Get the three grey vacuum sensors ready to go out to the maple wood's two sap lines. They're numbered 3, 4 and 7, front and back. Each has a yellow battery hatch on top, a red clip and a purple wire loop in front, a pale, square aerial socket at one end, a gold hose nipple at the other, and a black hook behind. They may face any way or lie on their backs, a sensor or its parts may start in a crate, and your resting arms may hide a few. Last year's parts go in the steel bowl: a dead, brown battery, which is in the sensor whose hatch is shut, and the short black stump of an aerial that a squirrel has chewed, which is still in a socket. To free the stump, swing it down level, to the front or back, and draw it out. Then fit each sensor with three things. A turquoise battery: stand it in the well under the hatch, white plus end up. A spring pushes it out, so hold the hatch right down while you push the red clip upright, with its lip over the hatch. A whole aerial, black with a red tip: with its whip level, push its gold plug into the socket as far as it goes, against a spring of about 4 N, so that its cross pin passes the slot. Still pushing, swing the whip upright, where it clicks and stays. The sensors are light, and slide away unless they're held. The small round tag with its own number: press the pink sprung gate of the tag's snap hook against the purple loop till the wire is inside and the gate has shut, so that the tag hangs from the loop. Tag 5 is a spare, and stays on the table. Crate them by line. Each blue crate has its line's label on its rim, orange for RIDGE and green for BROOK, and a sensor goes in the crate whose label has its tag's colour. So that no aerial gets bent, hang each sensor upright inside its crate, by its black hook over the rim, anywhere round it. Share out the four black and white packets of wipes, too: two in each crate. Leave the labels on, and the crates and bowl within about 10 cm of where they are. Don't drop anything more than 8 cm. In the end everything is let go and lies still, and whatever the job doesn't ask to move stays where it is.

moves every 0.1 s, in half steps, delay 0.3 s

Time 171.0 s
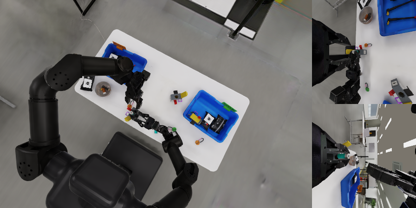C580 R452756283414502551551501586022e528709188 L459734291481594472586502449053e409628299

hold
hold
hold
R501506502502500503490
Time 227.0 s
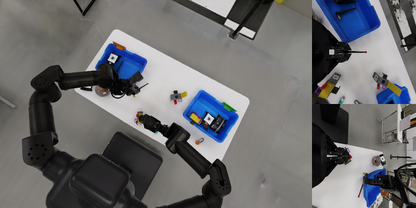C580 R468756274438570536550499587000e555673191 L465761323529594519553501415013e374670298

L504514499499502498490
L507516502
L504518502
L504514499500502500490
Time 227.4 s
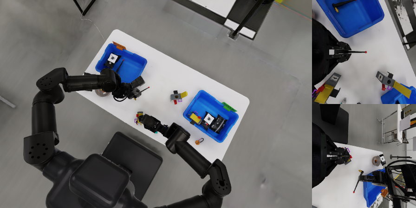C580 R468756274438570536550499587000e555673191 L466768320529594518551500414013e376673298

L504512502
L504512502
L503512500
L504510499502502499490
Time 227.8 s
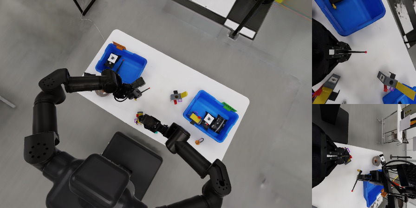C580 R468756274438570536550499587000e555673191 L466772320530594517550500413013e377675297

L504504502
L504498502
L505496504
L505496504
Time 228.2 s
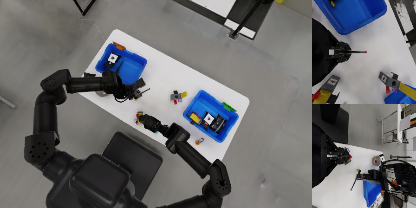C580 R468756274438570536550499587000e555673191 L466775319530594517549501413013e378676297

L505496504
L504496505
L504496505
L502496503
L502496503
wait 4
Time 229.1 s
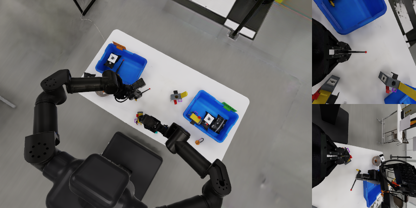C580 R468756274438570536550499587000e555673191 L466775319530594517549501413013e378676297

L503514500
L503524500
L498530497498498501490
L495526496
L496522495
L496520495
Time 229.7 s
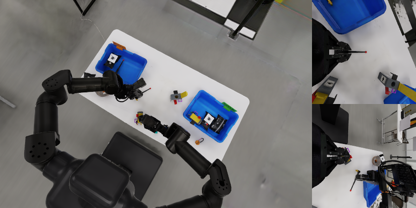C580 R468756274438570536550499587000e555673191 L467777320531594518549501413013e379677297

L496520495
L498520497
L496518495
L496512495497500502514
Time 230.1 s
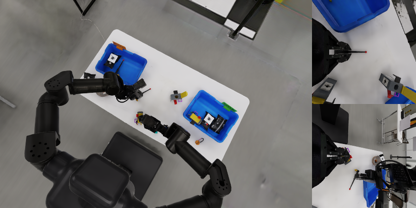C580 R468756274438570536550499587000e555673191 L467780320531594518550500413013e380678296

L496508495498500501510
L498504497500500503507
L498504497
L498504497
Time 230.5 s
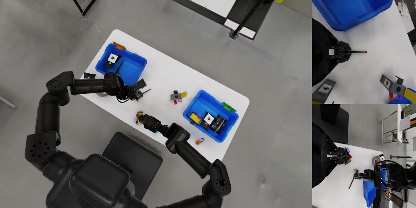C580 R468756274438570536550499587000e555673191 L467782320530594517550500413017e381679296

L496504498
L496502498
L496502498
L497502500
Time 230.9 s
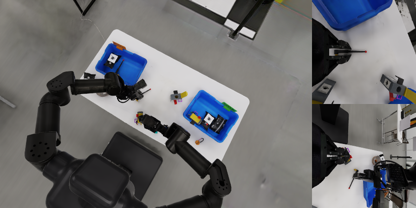C580 R468756274438570536550499587000e555673191 L468782320530594517550500413021e381679296

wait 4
R500502503500514500500 L495478496
R496504505500524500500 L492460496
R490506497497520500500 L500454500
R493504498497518500500 L507458502498500501507
R493504500498516501500 L506464501495500506507
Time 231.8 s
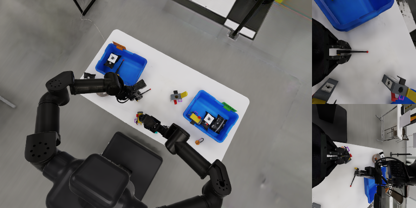C580 R468756276441570541556499583000e555674191 L465781319528595517550501413021e380678297

R493504498498514501500 L512466506495500506505
R496504498498512501500 L509472508496500505500
R494502499498510501500 L508478507498500504500
L510482507496500508500
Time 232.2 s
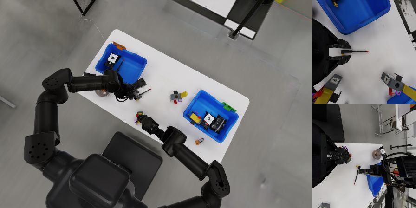C580 R467757276447570548567500574000e554676189 L464774318524596514549500413026e381675298

L512482506492500513500
L514480509492500516500
L512482509492500513500
L510488507
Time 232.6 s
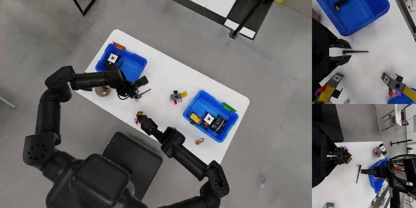C580 R467758276450571550571500570000e554677189 L465771318517598510549500413027e386673299

L505494506
L504498502
L506496501
L506496501
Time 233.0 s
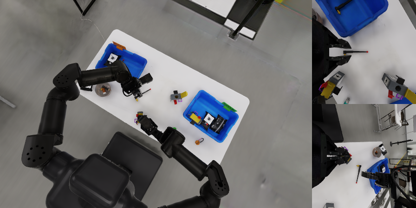C580 R467758276450571550571501570000e554677189 L466769319509599505549500413027e395671300

L506496501
L506496501
L506496501
L504498499
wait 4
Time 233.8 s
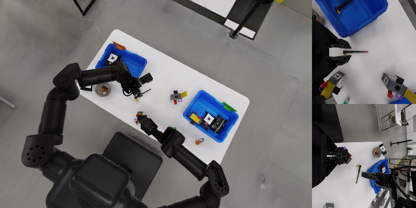C580 R467758276450571550571501570000e554678189 L466769319510599505549500413027e396671300

R500514497 L504524502
R500526497499498498500 L505542504
R501526494 L499542498
R500516497 L496534501
R500512497 L500530503
R500508497 L498528501
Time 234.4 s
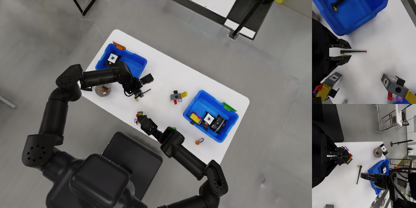C580 R467761276450571550571500571000e553679189 L468773320510599506549500413027e397672300

R500506497 L497524500
R500506497 L497520500
R500508497 L498518501
R500510497 L498518501
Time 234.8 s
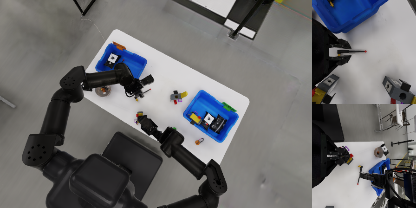C580 R467762275450571550571500571000e553679189 L468778320510599505549500413027e400675299

R499512498 L496518501
R499512498 L494516499
R502510496 L494510499501500502473
R504510495 L497506500501500502473
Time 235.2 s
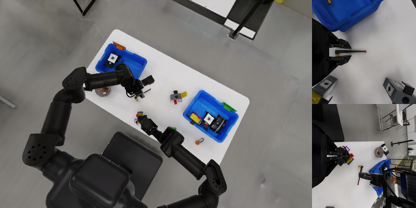C580 R467763276450571550571500571000e552680189 L469781320510599505549500413027e401676298

R504510492 L497504500501500502483
R504510492 L497504500501500502489
R505510494 L496504498500500500489
R504510495 L496504498498500501489
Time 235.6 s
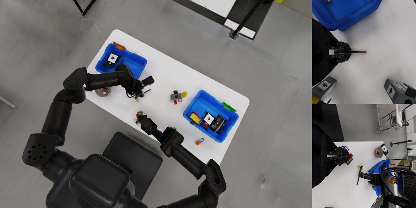C580 R466763276449570550571500571000e552680190 L469783321510599506549500413013e401676298

R504510495 L496504498
R505510494 L496504498
R504510492 L496504498
R504510492 L496504498
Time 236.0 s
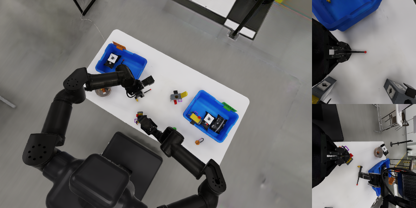C580 R466763276449570550570500571000e552680190 L469783321510599506549500413013e401676298

R505510494 L496504498
R505510494 L496504498
R504510492 L496504498
R504510492 L496504498
R505510494 L496504498
R505510494 L496504498
R504510492 L496504498
R504510492 L496504498
R505510494 L496504498
R505510494 L498470497
R505510494 L499438496500504500490
R504510492 L521434484502520496490
R504510492 L532448466502532496490
R505510494 L536468448499538498490
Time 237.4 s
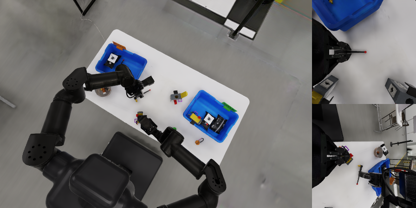C580 R466763276449570550570500571000e552680190 L468780319509599505548500413013e401675298

R505510494 L538480447500538500490
R504510492 L522490469502522499490
R505510494 L516500471502518499490
R505510494 L514504469500522500490
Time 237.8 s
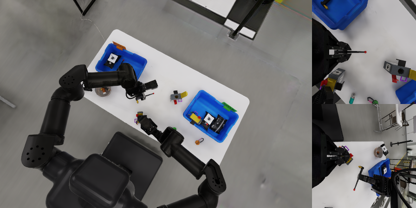C580 R466763276449570550570500571000e552680190 L474771312512599503528499404013e402671300

R504510492 L521502462499524498490
R504510492 L511500482502514499490
R505510494 L506506485500508500490
R505510494 L505508484500508500490
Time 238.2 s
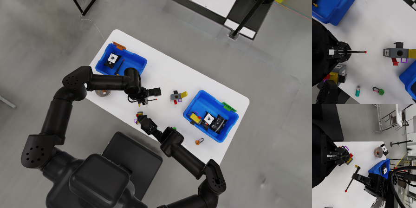C580 R466763276449570550570500571000e552680190 L478771304513599501512499401013e405670300

R505510494 L504508482500508500490
R504510492 L502508483
R504510492 L504508485500504500490
R505510494 L505508486500506500490
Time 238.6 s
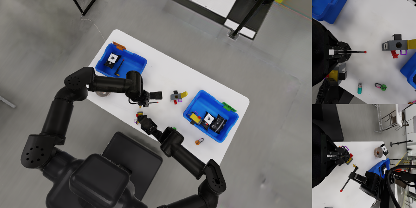C580 R466763276449570550570500571000e552680190 L480772301513599500505499400013e407671299

R505510494 L503508488500506500490
R504510492 L503506488500504500490
R504510492 L501504492
R505510494
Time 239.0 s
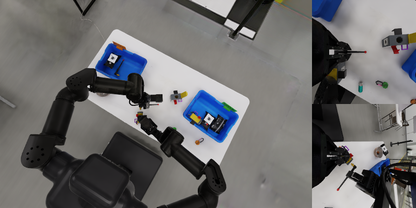C580 R466763276449570550570500571000e552680190 L480774298513599500502499400013e407671299

R505510494
R504510492
R505510494
R505510494
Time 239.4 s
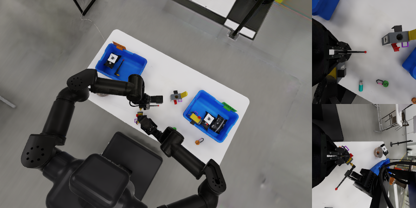C580 R466763276449570550570500571000e552680190 L481774297513599499501499400013e408672299

R504510492
R505510494
R505510494
R504510492
R504510492
R505510494
R505510494
R504510492 L499496496
R504510492 L500494490502502499490
R505510494 L499496486
R505510494 L500498483
R504510492 L500498483
R504510492 L500498483
R505510494 L500498480
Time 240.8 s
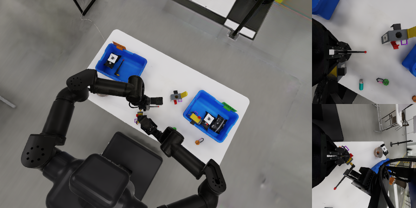C580 R466763276449570550570500571000e552680190 L481774295514599500500500400013e407672299

R505510494 L498500477
R505510494 L499500486
R505510494 L498500481
R505510494 L499500478
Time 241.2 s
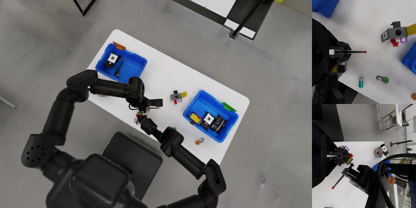C580 R466763276449570550570500571000e552680190 L481773293514599501500501400013e407673298

R505510494 L500500480e503494500
R505510494 L499500486e502492503
R505510494 L500500490
R505510494 L500500490
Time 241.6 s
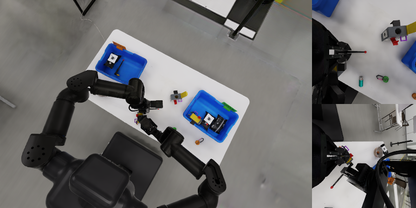C580 R466763276449570550570500571000e552680190 L481773291514599501500501400012e407673298

R505510494 L500500490
R505510494 L500500490
R505510494 L498500491
R505510494 L498500491
R505510494
R505510494
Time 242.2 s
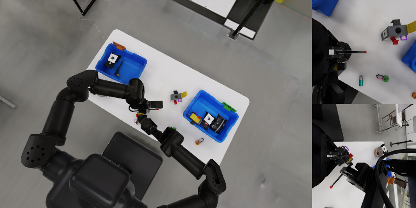C580 R466763276449570550570500571000e552680190 L481773290514599501500501400012e407672298

R505510494
R505510494
R505510494
R505510494
R505510494 L500492500500500483490
R505510494 L500484500499500466490
R505510494 L496482501498500461490
R505510494 L494482499501500462490
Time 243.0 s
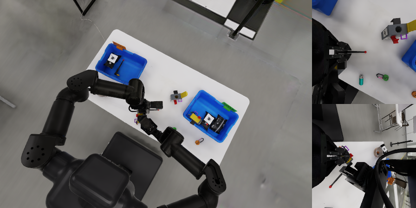C580 R466763276449570550570500571000e552680190 L481773290516599500500500400012e404673299

R505510494 L494482499501498462490
R505510494 L492484496500500463490
R505510494 L490484497498500461490
R505510494 L489484498500500460490
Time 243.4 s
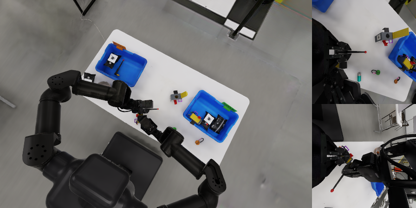C580 R466763276449570550570500571000e552680190 L480769290543590500500500400012e383674299

R505510494 L486486498501500462490
R505510494 L486488498500500463490
R505510494 L486488498500500463490
R505510494 L484490499501498462490e457524462
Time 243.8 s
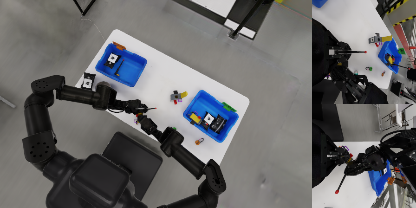C580 R466763276449570550570500571000e552680190 L479766290567574500500500400012e364675293

R505510494 L483492500501498462490e470532463
R505510494 L483492500500500463490
R505510494 L483494500500500463490
R505510494 L484494502501500462490
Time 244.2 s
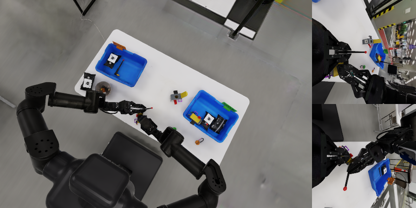C580 R466763276449570550570500571000e552680190 L476763289585552500500500400012e354678286

R505510494 L483496500502500463490
R505510494 L484498502502500466490
R505510494 L488498501502500476490
R505510494 L490500500503500478490
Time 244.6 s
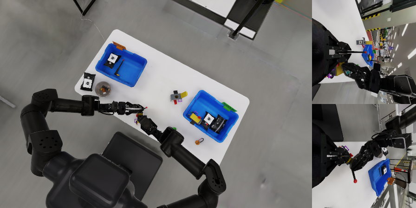C580 R466763276449570550570500571000e552680190 L473760289596526500501499400012e354687280

R505510494 L488498501502500473490
R505510494 L488500501502500476490
R505510494 L494500502502500486490
R505510494 L496500505502500493490
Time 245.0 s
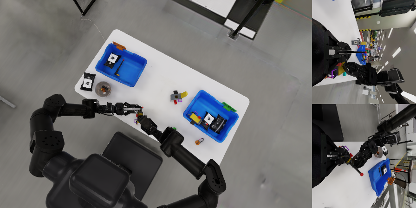C580 R466763276449570550570500571000e552680190 L470760290600506500500499400012e359697275

R505510494 L500500503503500498514
R505510494 L500500500503500500510
R505510494 L498500501503500500507
R505510494
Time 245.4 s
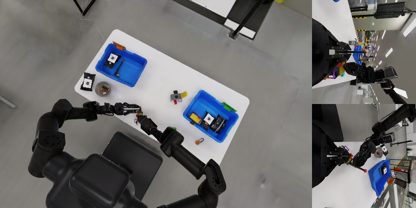C580 R466763276449570550570500571000e552680190 L469759290600496500500499400013e365704271

R505510494
R505510494
R505510494
R505510494
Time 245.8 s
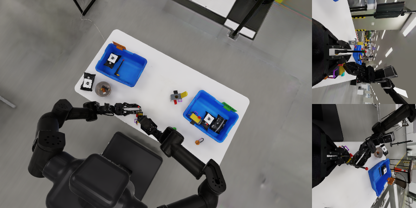C580 R466763276449570550570500571000e552680190 L469759290600496500500499400020e365704271

R505510494
R505510494
R505510494
R505510494
R505510494
R505510494
R505510494
R505510494
R505510494
R505510494
R505510494
R506498495 L480494500
R506486495500500500500 L457488500
R508466494 L440486497498500501516
R508446497 L437484492498502501516
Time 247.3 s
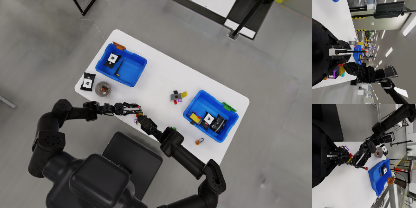C580 R466763276449570550570500571000e552680189 L468759290600496500500500400020e364704271

R504456505 L445478514498502501512
R502478509 L457474532
R499492506 L465476546495494506500
R500492507 L468484551493490510500
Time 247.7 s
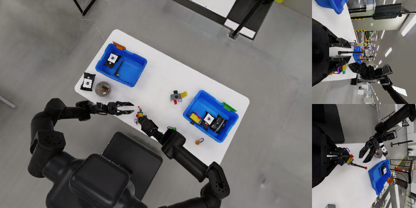C580 R468758274449571549570501571000e554677187 L457755291600496500500500400033e357699271

R499492506 L471488552488484517500e450442507
R499494506 L476492551485480524500e444428505
R500496503 L476490551485478524500
L478492551484478522500
